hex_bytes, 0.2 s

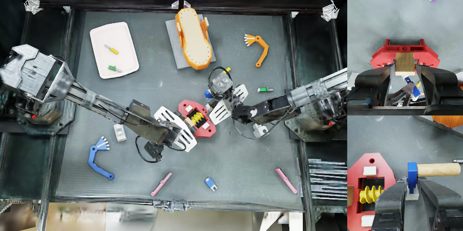R 130 865 313, -48 71 51, 74 1 68, 11. L 54 857 221, 34 88 32, -68 0 74, 34. Camera 937, 1 96 28, 100 -1 0

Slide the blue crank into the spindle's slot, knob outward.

800800800800800800FFF800800800800800800FFF
